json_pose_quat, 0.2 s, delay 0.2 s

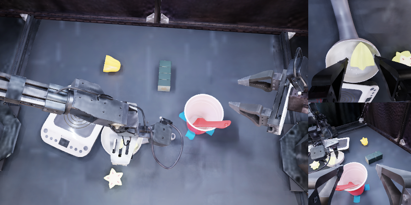R 95 -200 202, 32 88 -37, 91 -39 -14, 61. L 4 62 35, 0 0 -100, -100 3 0, 54. Camera -173 -16 761, 38 1 -92, 6 -100 2
{"right": {"position": [0.095, -0.200, 0.202], "rotation": [0.357, -0.710, -0.423, -0.436], "gripper": 0.061}, "left": {"position": [0.004, 0.062, 0.035], "rotation": [0.001, -0.697, 0.717, 0.002], "gripper": 0.054}}

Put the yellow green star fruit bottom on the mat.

{"left": {"position": [0.004, 0.063, 0.034], "rotation": [0.003, -0.697, 0.717, 0.004], "gripper": 0.014}}
